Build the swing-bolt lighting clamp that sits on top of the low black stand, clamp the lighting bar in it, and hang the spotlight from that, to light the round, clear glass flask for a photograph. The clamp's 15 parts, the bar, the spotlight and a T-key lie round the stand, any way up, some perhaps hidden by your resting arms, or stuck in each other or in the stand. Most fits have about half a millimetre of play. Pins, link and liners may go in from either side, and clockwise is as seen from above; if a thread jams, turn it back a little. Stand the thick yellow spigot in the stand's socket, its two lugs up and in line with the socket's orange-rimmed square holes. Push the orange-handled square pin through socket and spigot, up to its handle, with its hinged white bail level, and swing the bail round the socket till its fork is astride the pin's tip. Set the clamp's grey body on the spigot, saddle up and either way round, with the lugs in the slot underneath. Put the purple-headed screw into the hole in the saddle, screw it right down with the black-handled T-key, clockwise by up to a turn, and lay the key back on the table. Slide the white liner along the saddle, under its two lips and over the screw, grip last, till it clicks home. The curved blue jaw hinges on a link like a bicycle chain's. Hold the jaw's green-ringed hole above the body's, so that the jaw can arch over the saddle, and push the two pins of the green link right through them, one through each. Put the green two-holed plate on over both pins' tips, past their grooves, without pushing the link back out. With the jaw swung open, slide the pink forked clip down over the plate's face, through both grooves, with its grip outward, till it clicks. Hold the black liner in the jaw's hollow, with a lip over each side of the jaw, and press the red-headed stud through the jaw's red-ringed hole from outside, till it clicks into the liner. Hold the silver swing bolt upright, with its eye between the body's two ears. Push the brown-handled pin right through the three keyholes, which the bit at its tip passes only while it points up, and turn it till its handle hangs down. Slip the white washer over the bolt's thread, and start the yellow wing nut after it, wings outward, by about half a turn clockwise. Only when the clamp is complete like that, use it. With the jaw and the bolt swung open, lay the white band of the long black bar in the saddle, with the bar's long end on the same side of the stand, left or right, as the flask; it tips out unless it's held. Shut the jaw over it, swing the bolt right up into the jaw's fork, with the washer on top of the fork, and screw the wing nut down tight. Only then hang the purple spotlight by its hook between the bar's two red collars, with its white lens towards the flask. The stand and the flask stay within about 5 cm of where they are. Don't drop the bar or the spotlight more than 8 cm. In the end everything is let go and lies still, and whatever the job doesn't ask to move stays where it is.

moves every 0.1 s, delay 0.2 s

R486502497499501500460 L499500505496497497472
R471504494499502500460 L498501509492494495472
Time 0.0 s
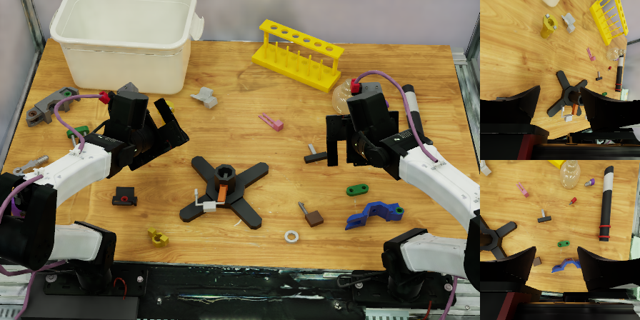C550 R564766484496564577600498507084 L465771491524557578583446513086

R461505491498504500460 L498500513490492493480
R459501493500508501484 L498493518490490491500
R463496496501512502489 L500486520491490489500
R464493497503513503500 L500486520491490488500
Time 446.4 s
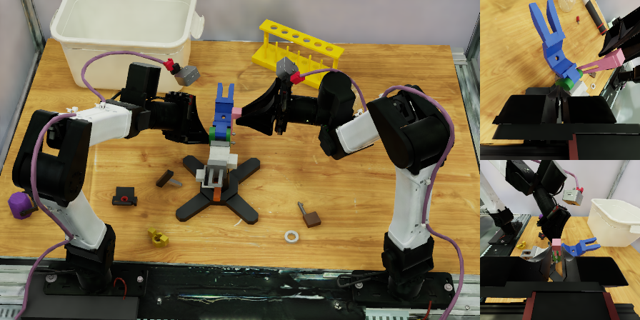C550 R502751495401492510510497599017 L487769495577549540562454437000

R499499498 L504491502503502498500
R499499498 L504491502503502498500
R499499498 L504491502503501498500
R499499498 L504491502503501498500
R499499498 L504491502503502498500
R499499498 L504491502503502498500
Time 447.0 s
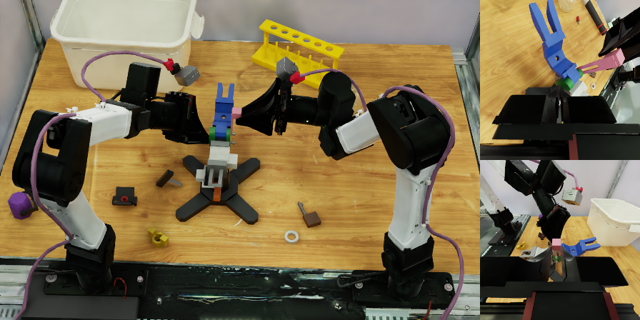C550 R502751495401492511511498599017 L487769495577549540562454437000

R499499498 L504491502503501498500
R499499498 L504491502503501498500
R499499498 L504491502503502498500
R501499498 L504491502503502498500
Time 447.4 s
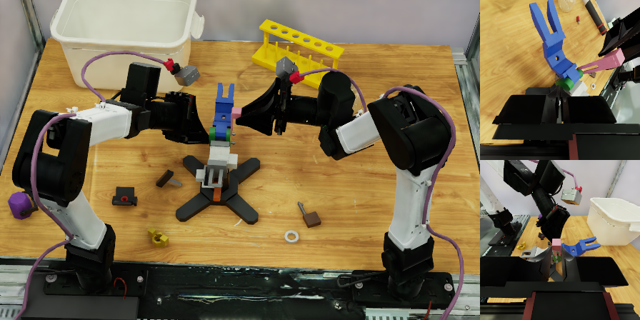C550 R502751495401493511512499599017 L487769495577549540562454437000

R502499499 L504491502503501498500
R503499498 L504491502503501498500
R504499498 L504491502503501498500
R503499498 L504491502503502498500
R504498499 L504491502503502498500
R504497500 L504491502503501498500
R504497500 L504491502503501498500
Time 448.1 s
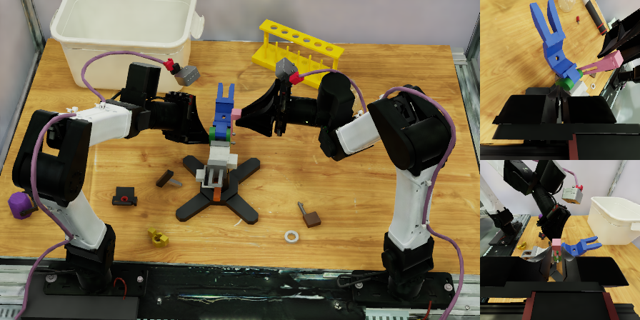C550 R502751495401493511511499599017 L487769495577549540562453437000

R503497500 L504491502503501498500
R501497499 L504491502503501498500
R501497500 L504491502503502498500
R500497500 L504491502503501498500
R500497500 L504491502503501498500
R500497500 L504491502503501498500
R500497501 L504491502503501498500
R500497501 L504491502503501498500
R500498500 L504491502503501498500
R500497500 L504491502503501498500
R500498501 L504491502503501498500
R500498501 L504491502503502498500
R500498501 L504491502503501498500
R500498502 L504491502503501498500
R500498502 L504491502503501498500
R500498502 L504491502503501498500
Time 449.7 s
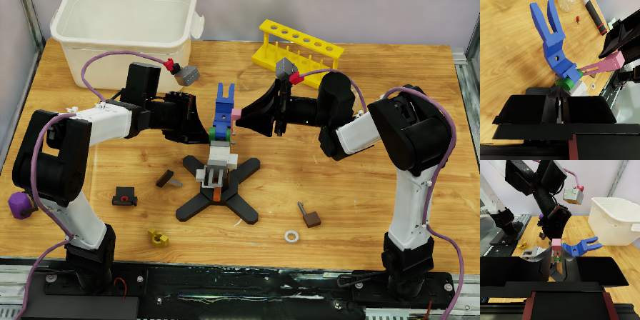C550 R502751494401493510510498599017 L487769495577549540562453437000

R500498502 L504491502503501498500
R500498501 L504491502503501498500
R500498501 L504491502503501498500
L504491502503501498500
L504491502503501498500
L504491502503501498500
L504491502503501498500
L504491502503501498500
L504491502503501498500
R500500501 L504491502503501498500
R501501502 L504491502503501498500
R501502501 L504491502503501498500
R500503501 L504491502503501498500
R500505501 L504491502503501498500
R500506501 L504491502503501498500
R500507501 L504491502503501498500
R500509501 L504491502503502498500
R500511501 L504491502503502498500
R500514501 L504491502503501498500
R500516501 L504491502503501498500
R500518501 L504491502503501498500
R500519502 L504491502503501498500
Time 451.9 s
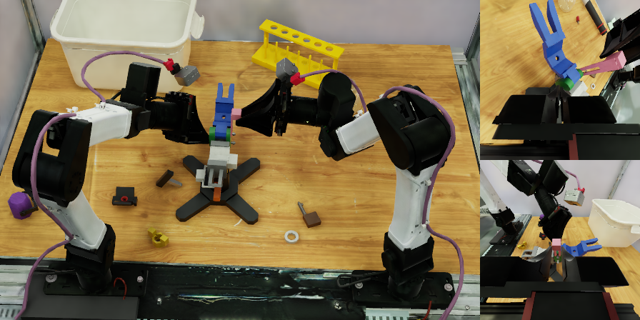C550 R502750494401492509509496600017 L487769495577549540562453437000

R500521502497502500490 L504491502503501498500
R501522502496502499490 L504491502503501498500
R501522502496502499490 L504491502503501498500
R501522501495502498490 L504491502503502498500
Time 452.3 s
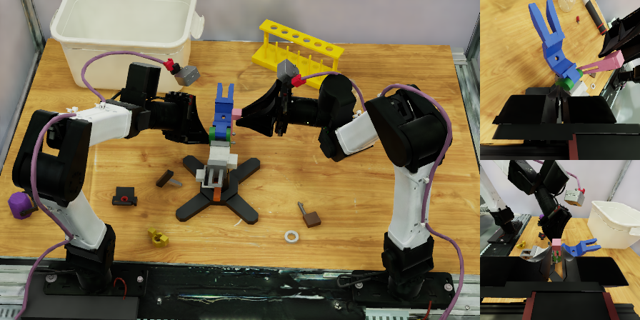C550 R502751494401490508508494599017 L487769495577549540562453437000

R501522502495503498490 L504491502503502498500
R501522502494503498490 L504491502503501498500
R501522502494503498490 L504491502503501498500
R501522502494503498490 L504491502503502498500
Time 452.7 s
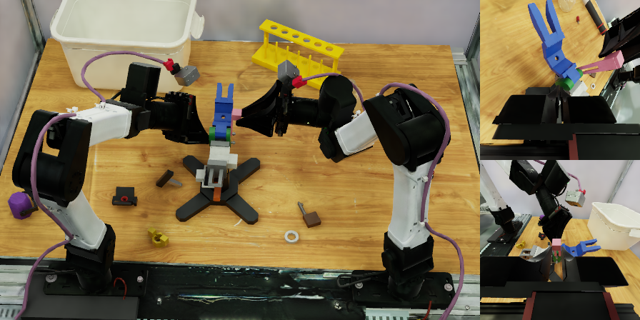C550 R502751494401490507508493599017 L487769495577549540562453437000

R501522502494503498490 L504491502503502498500
R501522502494503498490 L504491502503502498500
R501522502494503498490 L504491502503502498500
R501519501493503498490 L504491502503502498500
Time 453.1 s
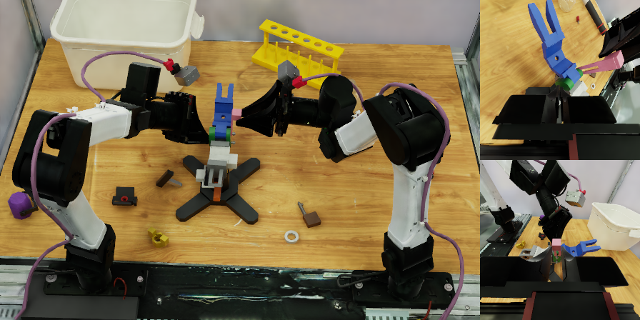C550 R502751494401490507508493599017 L487769495577549540562453437000

R502515501493503498490 L504491502503502498500
R502513500493503498490 L504491502503502498500
R503511499493503498490 L504491502503502498500
R503511499493503498490 L504491502503502498500
R504510499493503498490 L504491502503502498500
R504511499493503498490 L504491502503501498500
R504512499494503498490 L504491502503501498500
